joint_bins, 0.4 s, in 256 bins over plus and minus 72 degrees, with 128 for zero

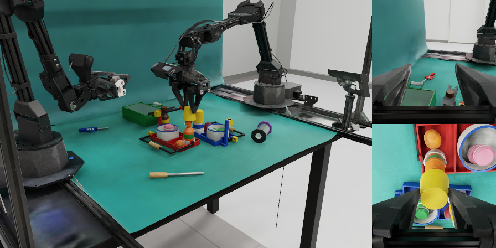R joints 7 30 -18 0 78 8, -67 19 125, -1 0 -100, 100 0 -1, 35. L joints 16 -7 80 -1 -84 0, 93 170 220, 29 -93 20, -95 -30 1, 54. Camera -876 703 463, 72 -60 -35, -64 -77 0

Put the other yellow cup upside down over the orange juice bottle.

128 130 131 128 121 129 95 128 128 128 128 128 128 211
